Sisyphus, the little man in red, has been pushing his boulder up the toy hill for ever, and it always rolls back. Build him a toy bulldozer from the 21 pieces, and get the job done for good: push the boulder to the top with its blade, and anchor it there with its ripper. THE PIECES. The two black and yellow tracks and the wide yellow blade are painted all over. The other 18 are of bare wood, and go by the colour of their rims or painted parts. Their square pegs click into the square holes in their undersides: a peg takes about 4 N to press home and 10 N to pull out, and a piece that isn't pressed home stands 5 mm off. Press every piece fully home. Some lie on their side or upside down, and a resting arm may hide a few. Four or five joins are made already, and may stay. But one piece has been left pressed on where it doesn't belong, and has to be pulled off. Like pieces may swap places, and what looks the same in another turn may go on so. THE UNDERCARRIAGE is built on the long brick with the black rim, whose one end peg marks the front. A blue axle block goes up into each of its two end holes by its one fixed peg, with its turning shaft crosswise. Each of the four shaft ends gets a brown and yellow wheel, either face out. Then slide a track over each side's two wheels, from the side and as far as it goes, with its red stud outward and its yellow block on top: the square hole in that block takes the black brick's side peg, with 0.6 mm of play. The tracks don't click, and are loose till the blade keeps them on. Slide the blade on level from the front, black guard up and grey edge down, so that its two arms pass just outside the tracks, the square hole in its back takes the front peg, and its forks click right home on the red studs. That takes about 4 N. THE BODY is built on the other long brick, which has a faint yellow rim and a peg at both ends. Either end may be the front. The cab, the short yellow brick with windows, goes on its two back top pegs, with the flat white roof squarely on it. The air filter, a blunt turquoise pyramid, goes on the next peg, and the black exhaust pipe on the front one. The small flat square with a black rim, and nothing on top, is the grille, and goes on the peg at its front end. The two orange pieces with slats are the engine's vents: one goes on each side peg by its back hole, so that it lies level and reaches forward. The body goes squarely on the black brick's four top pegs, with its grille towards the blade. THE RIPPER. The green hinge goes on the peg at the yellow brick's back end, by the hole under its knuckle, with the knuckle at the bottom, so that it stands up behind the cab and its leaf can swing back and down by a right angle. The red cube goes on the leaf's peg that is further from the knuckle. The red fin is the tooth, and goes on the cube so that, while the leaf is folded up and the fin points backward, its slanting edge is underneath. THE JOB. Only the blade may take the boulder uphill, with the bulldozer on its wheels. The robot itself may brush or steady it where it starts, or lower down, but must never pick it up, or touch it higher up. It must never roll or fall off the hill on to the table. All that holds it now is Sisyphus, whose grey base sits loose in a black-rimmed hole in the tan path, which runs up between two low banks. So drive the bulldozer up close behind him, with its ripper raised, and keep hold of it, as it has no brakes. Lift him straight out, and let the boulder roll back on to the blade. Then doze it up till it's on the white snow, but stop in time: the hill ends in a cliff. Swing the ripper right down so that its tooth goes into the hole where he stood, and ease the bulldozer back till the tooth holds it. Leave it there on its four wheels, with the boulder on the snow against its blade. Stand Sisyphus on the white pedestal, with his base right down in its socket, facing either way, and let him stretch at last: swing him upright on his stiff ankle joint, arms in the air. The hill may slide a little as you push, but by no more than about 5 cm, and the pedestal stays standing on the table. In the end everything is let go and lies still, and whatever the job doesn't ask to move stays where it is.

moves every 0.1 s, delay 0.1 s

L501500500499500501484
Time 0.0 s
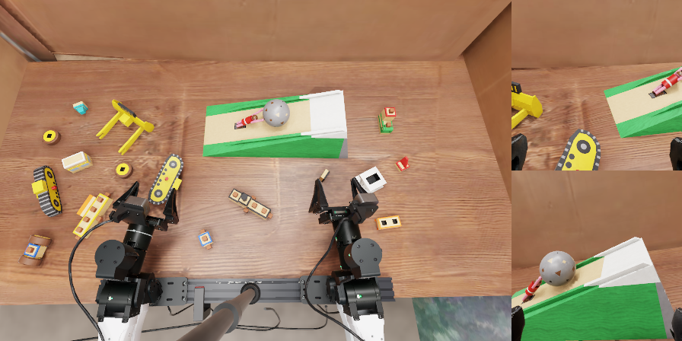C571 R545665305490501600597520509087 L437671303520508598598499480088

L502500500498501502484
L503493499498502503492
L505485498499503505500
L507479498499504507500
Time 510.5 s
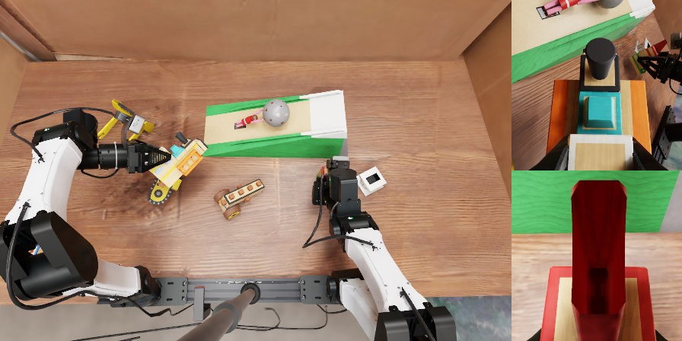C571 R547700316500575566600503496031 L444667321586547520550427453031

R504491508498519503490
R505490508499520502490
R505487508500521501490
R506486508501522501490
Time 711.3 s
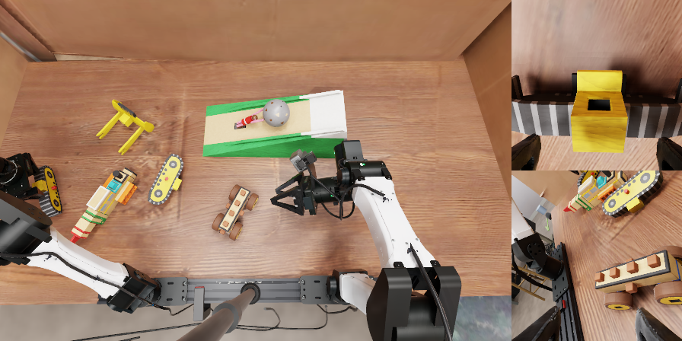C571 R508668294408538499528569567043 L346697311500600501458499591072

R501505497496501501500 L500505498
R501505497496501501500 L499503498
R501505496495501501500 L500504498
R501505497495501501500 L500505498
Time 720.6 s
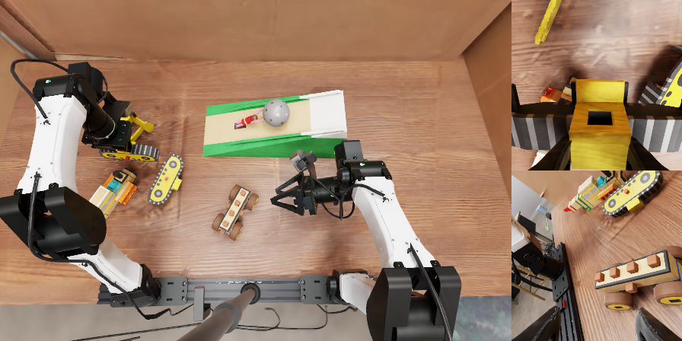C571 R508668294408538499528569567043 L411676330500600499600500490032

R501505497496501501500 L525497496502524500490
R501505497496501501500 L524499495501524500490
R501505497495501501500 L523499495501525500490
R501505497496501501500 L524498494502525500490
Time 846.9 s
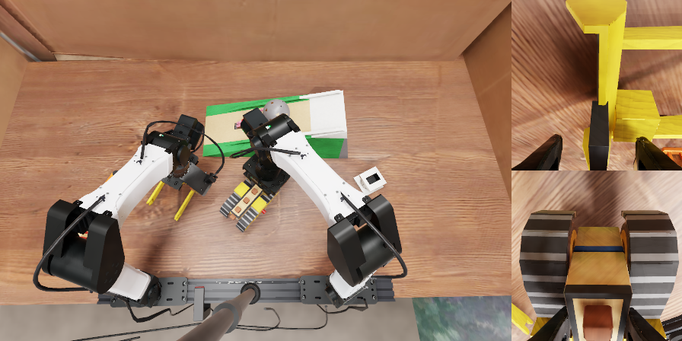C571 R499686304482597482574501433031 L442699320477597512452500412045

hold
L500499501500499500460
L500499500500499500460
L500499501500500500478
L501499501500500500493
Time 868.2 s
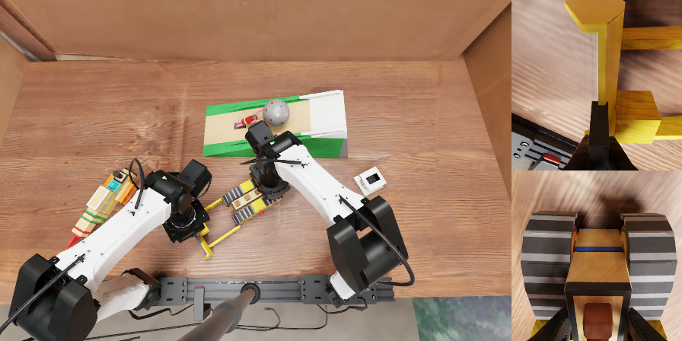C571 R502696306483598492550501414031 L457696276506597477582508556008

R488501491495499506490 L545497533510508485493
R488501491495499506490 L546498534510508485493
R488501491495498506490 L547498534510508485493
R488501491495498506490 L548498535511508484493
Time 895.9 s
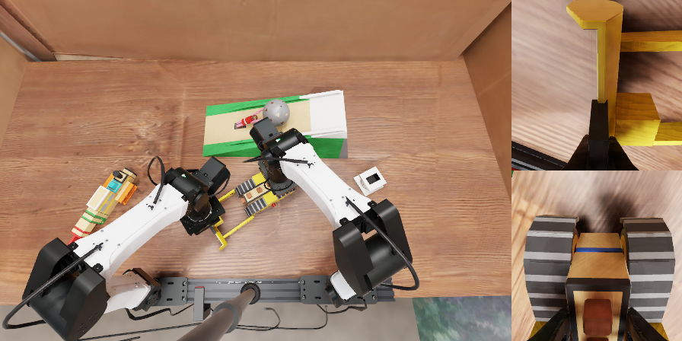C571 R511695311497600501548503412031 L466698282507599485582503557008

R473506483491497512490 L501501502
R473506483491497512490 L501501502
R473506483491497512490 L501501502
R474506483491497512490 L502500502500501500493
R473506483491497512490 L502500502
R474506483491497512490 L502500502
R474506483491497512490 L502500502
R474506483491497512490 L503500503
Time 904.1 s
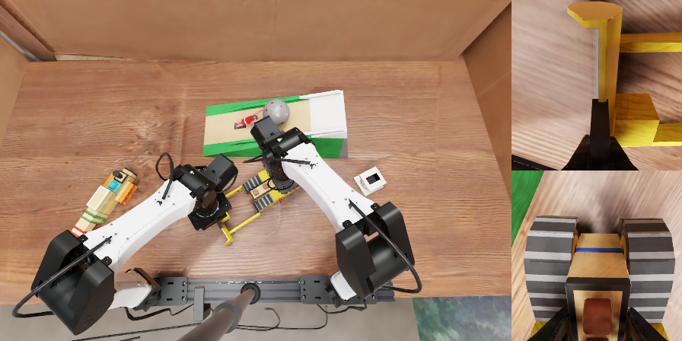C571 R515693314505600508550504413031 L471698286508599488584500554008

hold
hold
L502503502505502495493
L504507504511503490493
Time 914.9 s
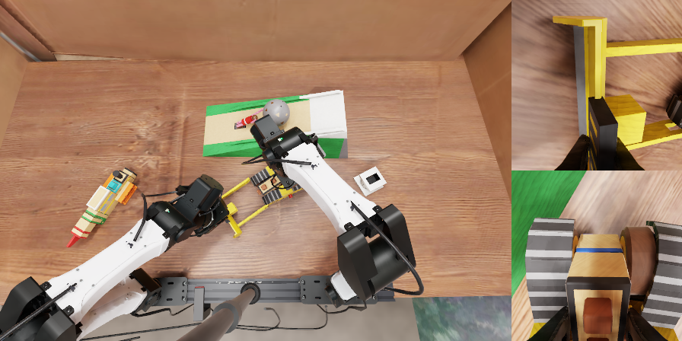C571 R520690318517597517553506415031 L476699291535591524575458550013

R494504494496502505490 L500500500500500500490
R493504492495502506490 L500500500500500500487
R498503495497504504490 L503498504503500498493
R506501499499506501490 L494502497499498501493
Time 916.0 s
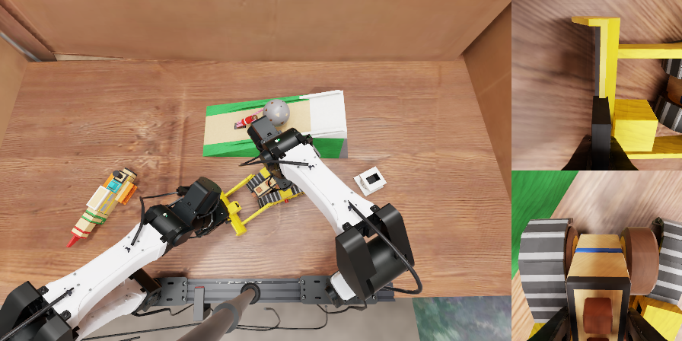C571 R517691317512598515556506417031 L477699291538589525575454548008

R509500499499507499490
R509500499499507499490
R507500501500506500490
R507500501500506500490
R508500501500506500490
R508500501500506500490
R507500500500506500490
R508500500500506500490
R508500501500506500490
R508500500500506500490
R508500500500506500490
R508500500500506500490
R508500500500506500490
R508500500500506500490 L504502501497498505493
R507500500500506500490 L508505503495497510493
R506500500500505500490 L513506506494496515493
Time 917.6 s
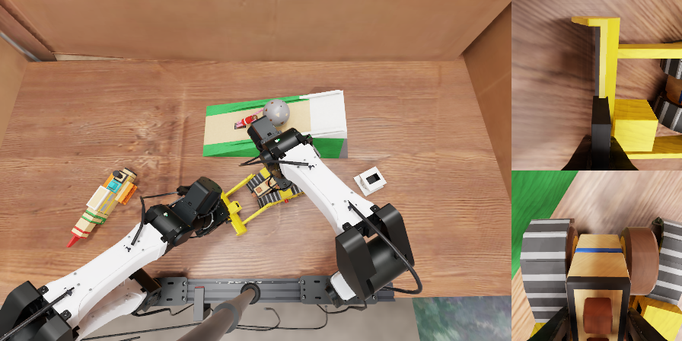C571 R517691317512598515556506417031 L477698291537590524576456548008

R505500499500505500490 L515511506493495516493
R503500499500505500490 L517511509496495511493
R499500497499504502490 L516510509497496507493
R496501496499504503490 L512511507498496504493
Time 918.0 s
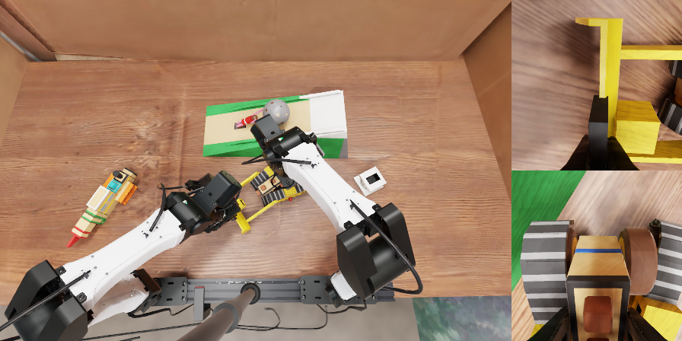C571 R520691318515597516555505417031 L481696292525594521580468550009

R494501495498504504490 L513511508498496503493
R493501494498504504490 L515511509498496502493
R493501494498504504490 L516510510498496502493
R492501494498503505490 L515511509499496501493
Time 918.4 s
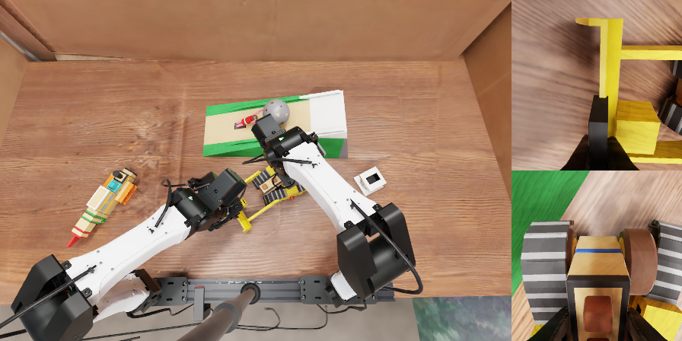C571 R521691319517597517554505416031 L482696293523595520581470550009

R489501492497503506490 L514511508499496501493
R489501492497503506490 L515511509499496500493
R489501492497503506490 L516510510499496500493
R488501492497503506490 L517510510499496500493
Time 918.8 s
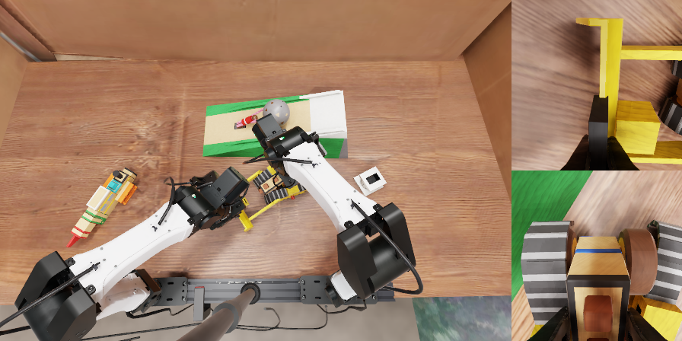C571 R522691319518597518554505416031 L483696293522596520581471550009

R488501492497503506490 L518510511499496500493
R487501491497503507490 L518510511499496500493
R486502491496503507490 L517510510499496499493
R485502490496502507490 L516511509500495499493
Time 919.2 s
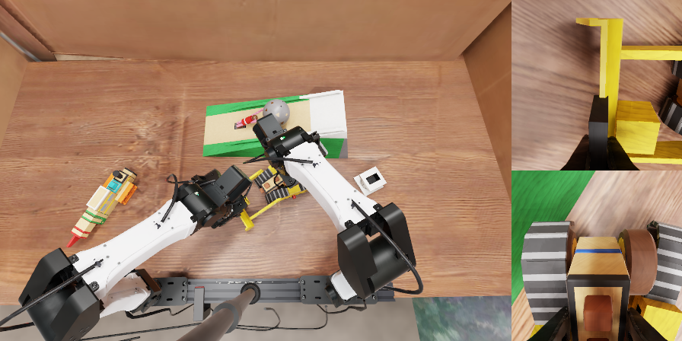C571 R522691319519596518554505416031 L483695294521596519582472550009

R485502490496502508490 L516511509500495499493
R485502490496503508490 L515511509500495499493
R485502490496503508490 L515511509500496499493
R484502490496503508490 L515511509500496499493
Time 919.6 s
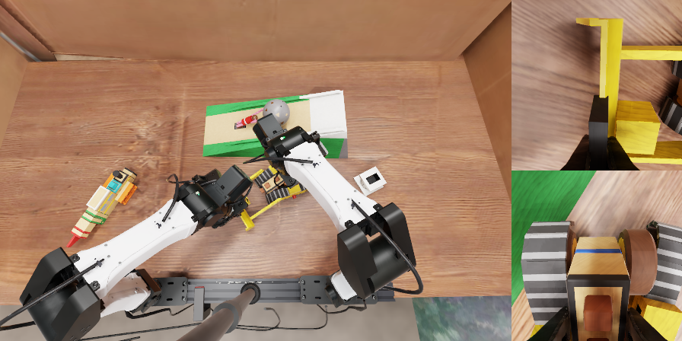C571 R523691319520596518554505416031 L484695294521596519582472550009

R484502490496503508490 L515511509500496499493
R484502490496503508490 L515511509500496499493
R484502490496503508490 L515511509500496499493
R484502490496503508490 L514511509500496499493
R484502490496503508490 L514511509500496499493
R484502490496503508490 L515511509500496499493
R484502490496503508490 L514511509500496499493
R484502490496503508490 L515519510500497500493
R484502490496502508490 L516526510501497500493
R484502490496502508490 L516527510
R481502488495502509490 L500500500500500500493
R480502488495502510490 L500500500500500500493
R480502488495502510490 L501495500
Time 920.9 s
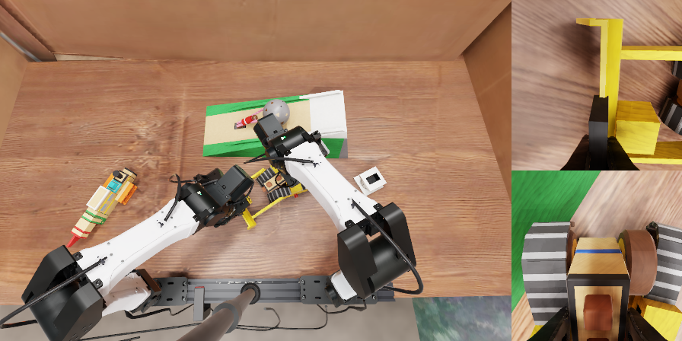C571 R524691320521596519554505416031 L485696295522595520582471550009

R480502488495502510490 L501496501
R480502488495502510490 L501497501
R480502488495502510490 L502497501
R481502488495502509490 L502498502
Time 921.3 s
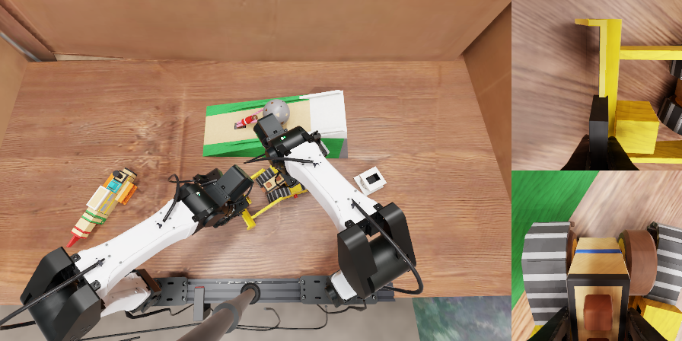C571 R524691320521596519554505416031 L485695294522595520582471550009

R481502489495502509490 L502499502
R482502489495502509490 L502500501
R482502489495502509490 L502501501
R482502489495502509490 L501501501
R482502489495502509490 L501501501
R482502489495502509490 L501501501
R482502489495502509490 L501501501
R482502489495502509490 L501501501
R482502489495502509490 L501501501
R482502489495502509490 L501501501
R482502489495502509490 L501502501
R482502489495502509490 L501501501
R482502489495502509490 L501501501
R482502489495502509490 L502502501
R482502489495502509490 L502502501
R482502489495502509490 L501501501
R482502489495502509490 L501502501
R500500500500500500490 L501501501
L501502501
L501502501
L501502501
L508512504501499501493
L513521506501497502493
L516527508501496503493
L516528508501496503493
R493501496498500504490 L515521508500496503493
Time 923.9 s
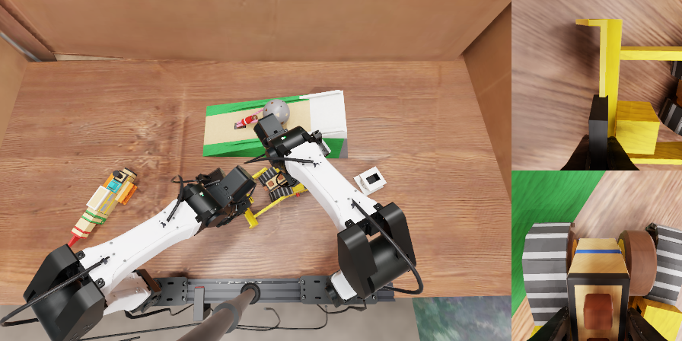C571 R526690321525595521554505416031 L487696296522595522581469549009

R488502494497500506490 L514516508500496503492
R488502493496500506490 L513516508500496503492
R487503493496500507490 L515515510500497503492
R486503493496500508490 L517513511500497503492
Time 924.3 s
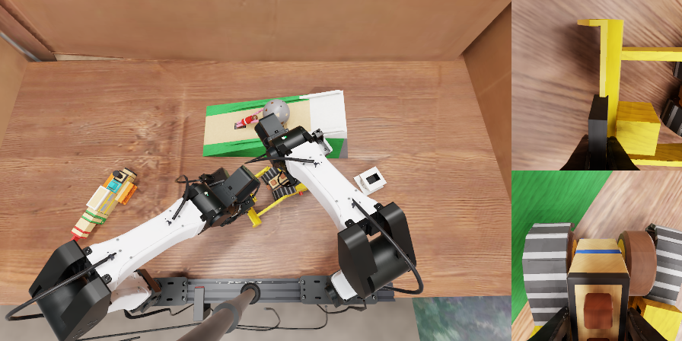C571 R527690321527594522554504416031 L488697296522595523581469550009

R486503493496500507490 L519513512500497503492
R486503492496500507490 L520514513501497502492
R486503493496500508490 L521514514501497501492
R486503493496500507490 L521515514501497500492
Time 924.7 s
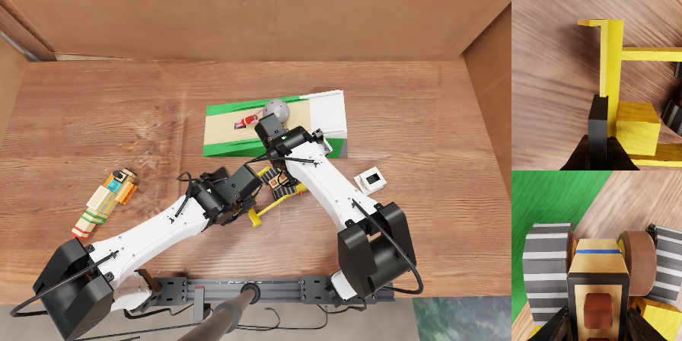C571 R527690321527594522554504416031 L488696296519596521582472550009

R486503492496500507490 L523514515502497500492
R486503492496500508490 L524514516502497500492
R486503492496500508490 L525514517502497500492
R485503492496500508490 L525515516502497499492
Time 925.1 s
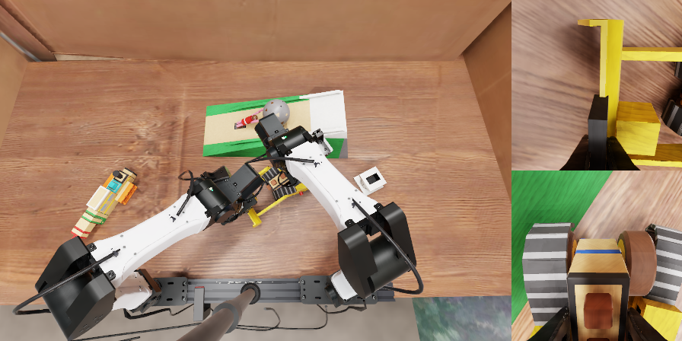C571 R527690321527594522554504416031 L488695296518596521582474550009

R485503492496500508490 L524515516502497499492
R485503492496500508490 L524516516503497498492
R485503492496500508490 L524516516503497498492
R485503492496500508490 L524516516503497498492
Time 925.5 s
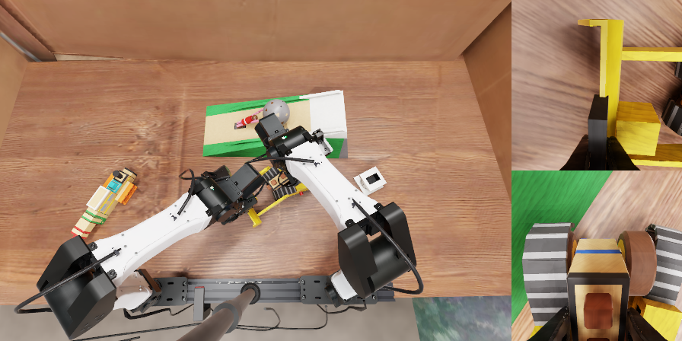C571 R527690321527594522554504416031 L489695296518596520582474550009

R485503492496500508490 L524516516503497498492
R485503492496500508490 L524516516503497498492
R485503492496500508490 L524516516503497498492
R485503492496500508490 L524516516502497498492
R485503492496500508490 L524516516503497498492
R485503492496500508490 L524516516503497498492
R485503492496500508490 L524515516503497498492
R485503492496499508490 L524516516502497498492
R485503492496499508490 L500500500500500500492
R485503492496500508490
R485503492496499508490 L498505498
R485503492496499508490 L498506498
R485503492496499508490 L498506498
R485503492496499508490 L498507498
R485503492496499508490 L498507498
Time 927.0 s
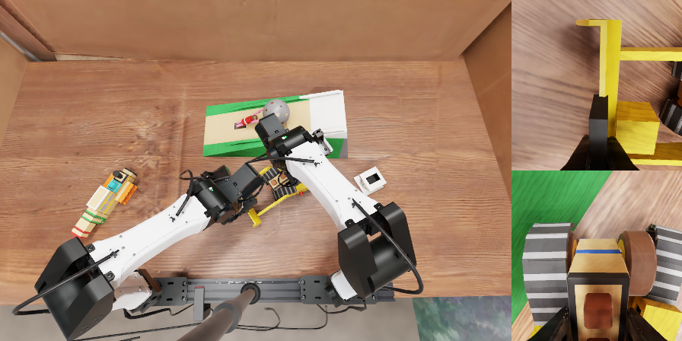C571 R527690321527594522554504416031 L489695296519596521582473550009

R485503493496499508490 L498506499
R485503492496499508490 L499503500
R485503492496499508490 L500501500
R485503492496500508490
R485503493496499508490
R485503493496499508490
R485503492496499508490
R485503493496499508490
R485503492496500507490
R485503492496499507490
R485503493496499508490
R485503493496500508490
R485503493496499507490
R485503493496499508490
R485503493496500508490
R485503493496500508490
R485503493496499508490
R485503493496499508490 L507513504502499499493
R485503493496499507490 L512522507503498497493
R485503493496500507490 L514529508504497497493
R485503493496500508490 L517533510503497498493
R485503493496500508490 L521525512503497498493
R485503493496500508490 L525522515502497499493
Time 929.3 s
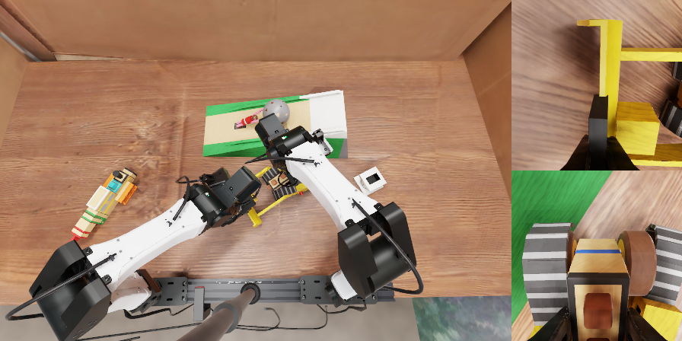C571 R527690321527594522554504416031 L488697296522595524581469550009

R485503493496499508490 L527520517501497500493
R485503492496499508490 L530518518501497500492
R485503492496499508490 L532517519502497499492
R485503492496499508490 L533517520502497498492
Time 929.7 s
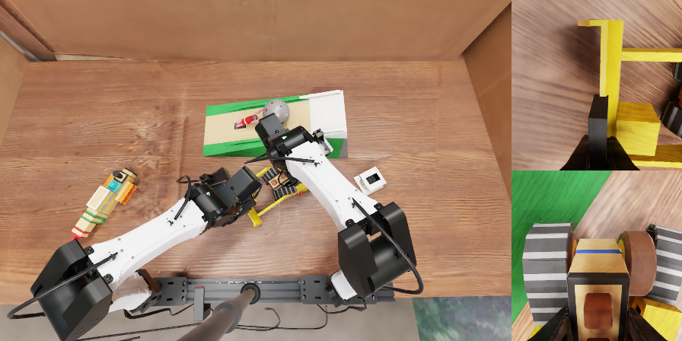C571 R527690321527594522554504416031 L489697296521595524581470550009

R485503492496499508490 L534517521502497498492
R485503492496499508490 L535517522502497498492
R485503492496499508490 L535517522503497497492
R485503492496499508490 L535518522503497497492
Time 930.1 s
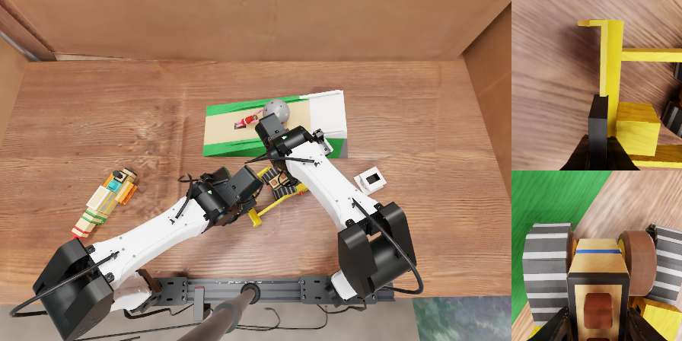C571 R527690321527594522554504416031 L489696296519595523582471550009

R485503492496499508490 L535518521503497497492
R485503492496499508490 L535518521503497497492
R485503492496499508490 L535518521503497497492
R485503492496499508490 L535518521503497496492
R485503492496499508490 L535518521503497496492
R485503492496499508490 L535518521503497497492
R485503492496499508490 L534518521503497497492
R485503492496499508490 L535518521503497496492
R485503492496499508490 L535518521503497496492
R485503492496499508490 L535518521503497496492
R485503492496499508490 L534518521503497496492
R485503492496499508490 L500500500500500500492
R485503492496499508490
R485503492496499508490 L498505499
R485503492496499508490 L498505499
R485503492496499508490 L498506498
R485503492496499508490 L499506498
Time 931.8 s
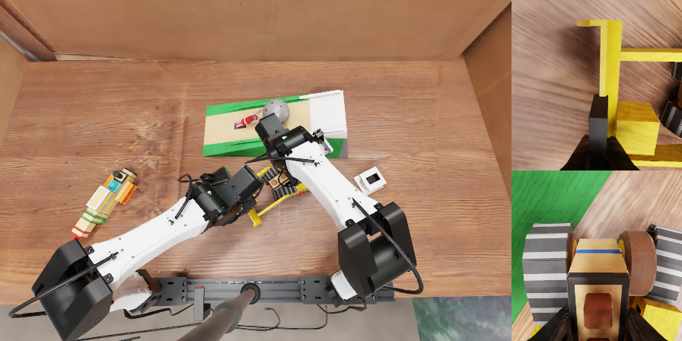C571 R527690321527594522554504416031 L489696296520595524582471550009

R485503492496499508490 L499507498
R485503492496499508490 L499505499
R485503492496499508490 L499502500
R485503492496499508490 L500501500
R485503492496499508490
R485503492496499508490
R485503492496499508490
R485503492496499508490
R485503492496499508490
R485503492496499508490
R485503492496499508490
R485503492496499508490
R485503492496499508490
R485503492496499508490
R485503492496499508490
R485503492496499508490
R485503492496499508490
R485503493496499508490
R489502494497500506490
R496501498499500502490
R500500500500500500490
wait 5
L499498500500500500493
L498495499501500499493
L494494496
L490495493
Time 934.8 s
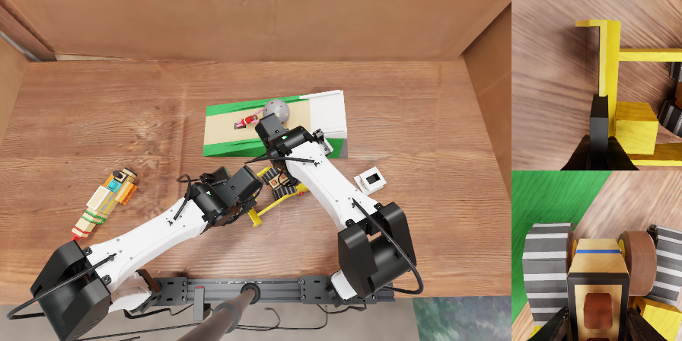C571 R527690321527594522554504416031 L489695296521595524581469550009

L483498489
L479498486
R504498505501501499490 L475497484
R509496510502501499490 L473496483
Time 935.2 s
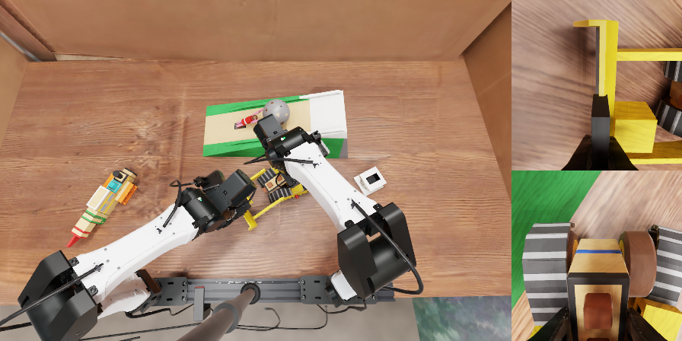C571 R524691319522596519555504416031 L485694294521594525580468550008

R512495515502501499490 L471495483
R518494520502502499490 L469494482
R524495525502503498490 L468494482501502502493
R531495530503503496490 L468495482501503502493
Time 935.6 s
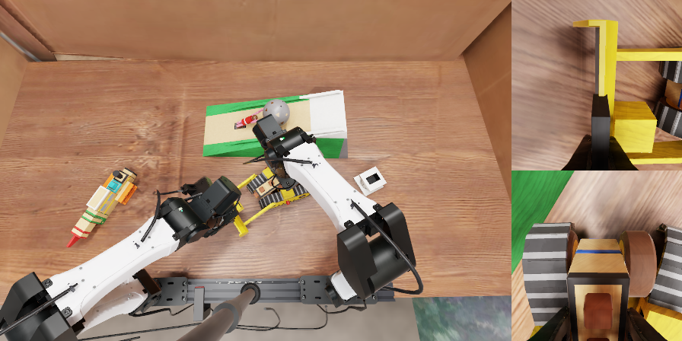C571 R518692316508599512556505417031 L478693289524594525579466551008

R539498532504504494490 L470497483501503504493
R545500534504504491490 L471499483501504505493
R551502536505505488490 L474502485500504506493
R555504539506505486490 L476505486499504507493
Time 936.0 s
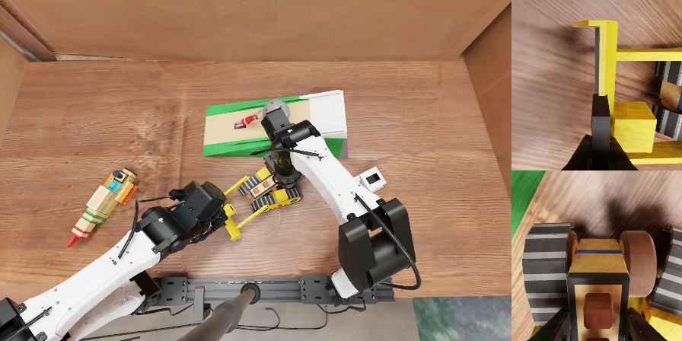C571 R514693315492600500557505418031 L473691286526593527577463552008

R555501540507505486490 L482508490499504507493
R529492531507499494490 L492507499500502504493
R516492525505497498490 L493506500500501504493
R513492522504497500490 L494504501500501504493
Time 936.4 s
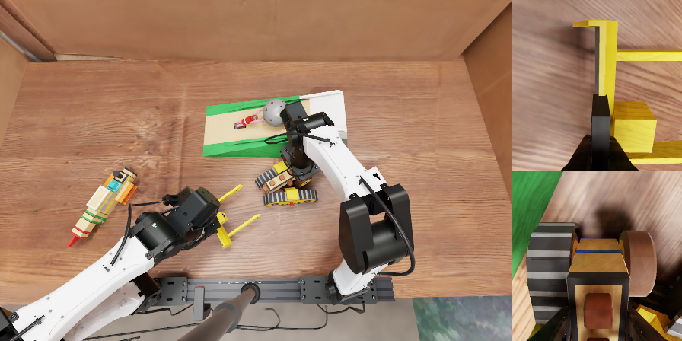C571 R526697320500600499551499414031 L468692282522595523580469550008

R512493521504497500490 L494503501500501503493
R510494520504497500490 L494503501500501503493
R508494518505497499490 L494503501500501503493
R507494517505497499490 L495503501500501503493
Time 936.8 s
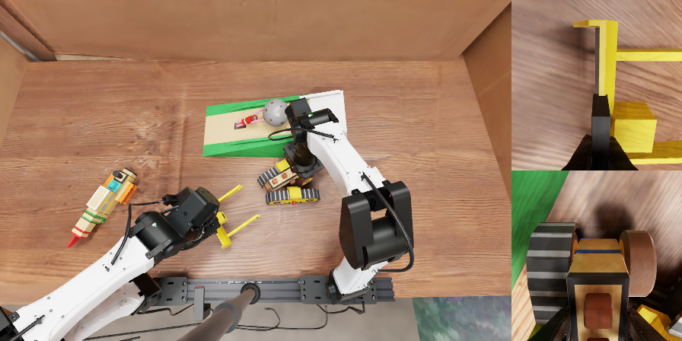C571 R528697321499600497551499414031 L468693282522595523581469550008

R508496514504498498490 L495503501500500503493
R509498512503498498490 L495503501
R509499510502498498490 L495503501
R510501508502498498490 L495503501
R510501509502498498490 L495503501
R510501508502498498490 L495503501
R510501508502498497490 L496502500
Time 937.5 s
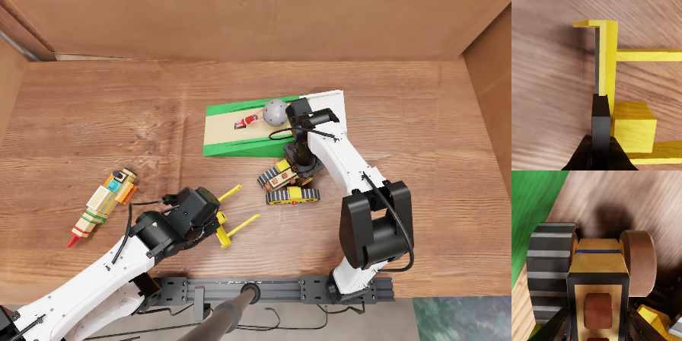C571 R528697322498600497551499414031 L468693283521595523581470550008

R509501508502498497490 L497501500
R510501508502498497490 L498501499
R510501508502498497490 L498501499
R510501508502498497490
R510501508502498497490
R510501508502498497490
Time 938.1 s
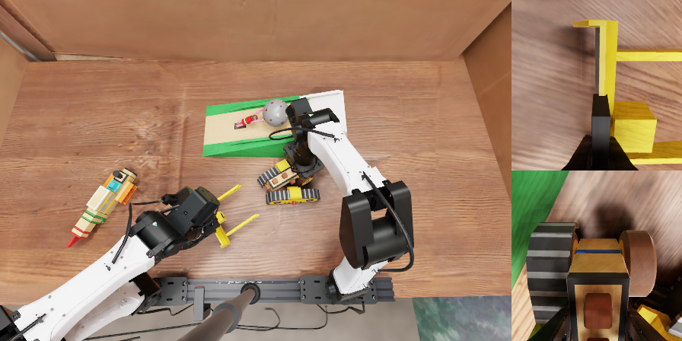C571 R528697322498600497551499414031 L467693283520595524581470550008

R509501508502498497490
R508501507502498497490
R506501506502499497490
R505501506
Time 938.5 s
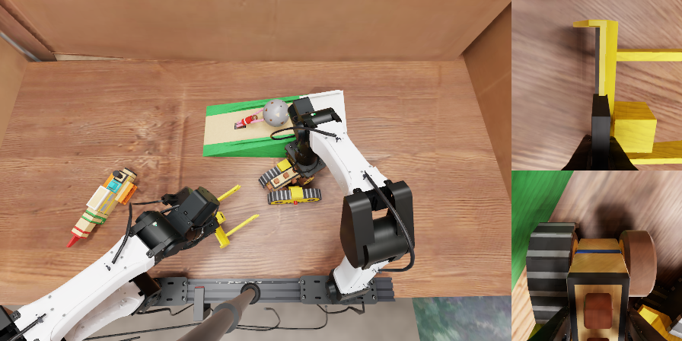C571 R529697322498600498553499415031 L467693283520595523581471550008

R504500505
R503500505
R503500505
R503500505
R503500505
R503500505
R503500505
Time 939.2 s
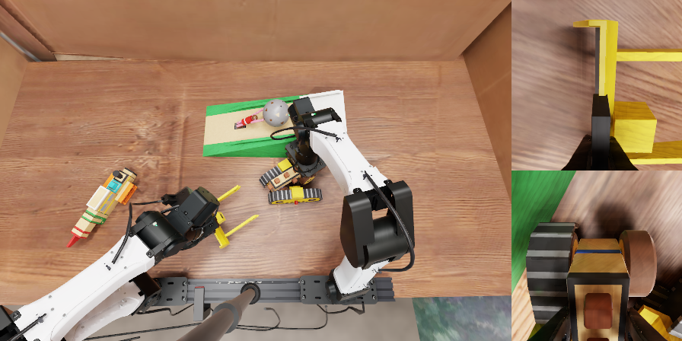C571 R529697322499600498553499415031 L467693283520595523582471550008

R503500504
R501500503
R501500503
R501500503
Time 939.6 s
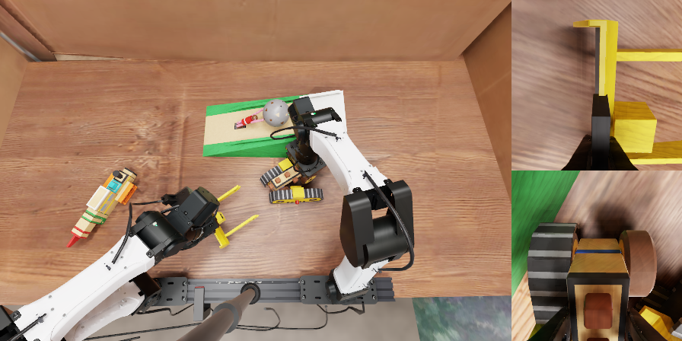C571 R530697323500600498553499415031 L467693282520595523582471550008

R501500503
R501500502
R501500502
R501500503
R501500502
R501500503
R501500502
R501500502 L499500499
R501500502 L498499499499500501493
R501500502 L494498496499500502493
R501500503 L492496495499500502493
R500500502 L490494494498500503493
R499500501 L487493493498500503493
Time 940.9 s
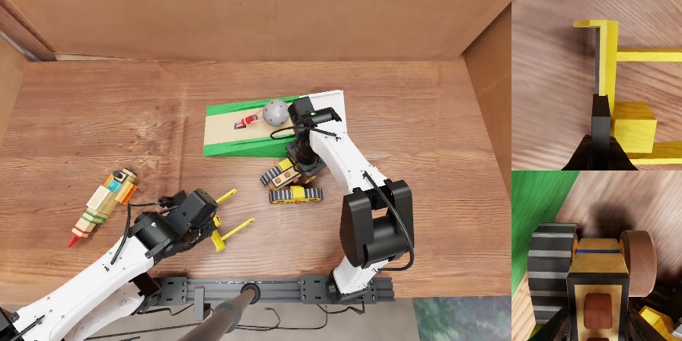C571 R530697323500600498553498415031 L464694280516597520582476551008

R496500499 L486491493498500504493
R494500498 L485488493498500504493
R490500495 L485487493498501504493
R487500492 L485485494499501504493
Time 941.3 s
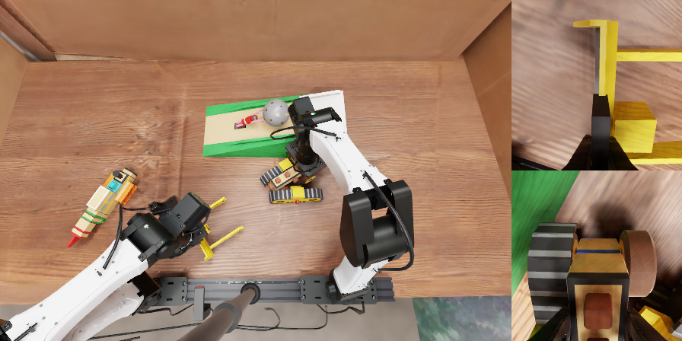C571 R530697323500600498553498415031 L456694275508599513584487553008

R482500489 L487484496500501503493
R478501485 L487483497500500503493
R477501482 L489484498500500503493
R477501481500503501490 L490485499501501503493
